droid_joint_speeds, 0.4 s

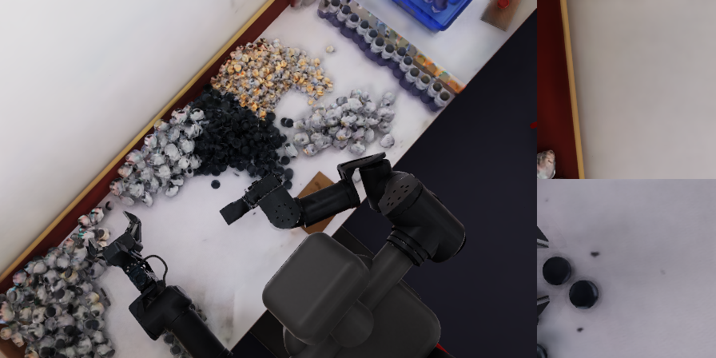R joints -13 -20 62 -101 65 76 84, 301 -106 43, 1 0 -100, 97 -26 1, 41. L joints 1 11 -4 -91 8 13 -5, 567 238 168, 96 -13 -24, -15 -99 -3, 107. Camera 175 7 1433, 11 -12 -99, -74 -67 0

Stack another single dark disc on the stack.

[0.09, 0.14, -0.15, 0.15, 0.00, 0.01, -0.12, 0.61, 0.00, 0.00, 0.00, 0.00, 0.00, 0.00, 0.00, 0.00]
